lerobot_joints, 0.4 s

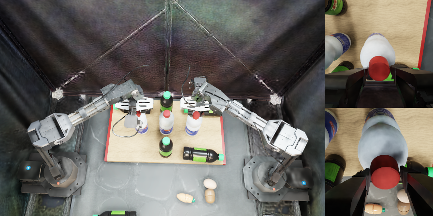R joints -34 9 -11 0 92 57, 224 -129 229, -1 0 -100, -1 -100 0, 30. L joints 33 10 -13 0 93 124, 231 125 230, -1 0 -100, 1 100 0, 30. Camera -212 6 1238, 42 1 -91, 2 -100 0
{"right_j1.pos": -34.3, "right_j2.pos": 9.1, "right_j3.pos": -11.1, "right_j4.pos": -0.2, "right_j5.pos": 92.3, "right_j6.pos": 56.7, "right_grip.pos": 49, "left_j1.pos": 33.5, "left_j2.pos": 10.3, "left_j3.pos": -12.6, "left_j4.pos": 0.3, "left_j5.pos": 92.8, "left_j6.pos": 124.1, "left_grip.pos": 49}

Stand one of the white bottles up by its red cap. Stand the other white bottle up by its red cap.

{"right_j1.pos": -33.9, "right_j2.pos": 8.9, "right_j3.pos": -10.9, "right_j4.pos": -0.4, "right_j5.pos": 92.1, "right_j6.pos": 56.6, "right_grip.pos": 82, "left_j1.pos": 33.5, "left_j2.pos": 10.3, "left_j3.pos": -12.8, "left_j4.pos": 0.2, "left_j5.pos": 92.9, "left_j6.pos": 124.3, "left_grip.pos": 82}
